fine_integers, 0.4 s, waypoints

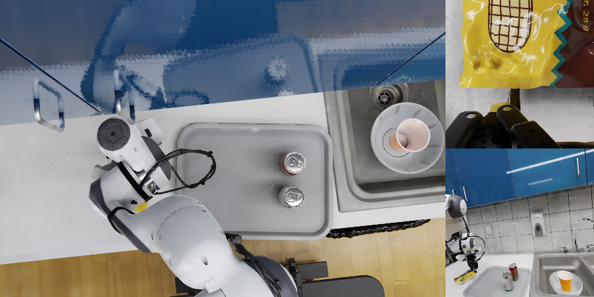R 563 282 16, -4 2 -100, 40 92 0, 59. Camera 421 71 1372, 10 -1 -99, -11 -99 0
56295,28175,1625,-6283,-30286,-194,5929

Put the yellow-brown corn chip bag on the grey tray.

49425,30159,2263,-5919,-30834,0,5993
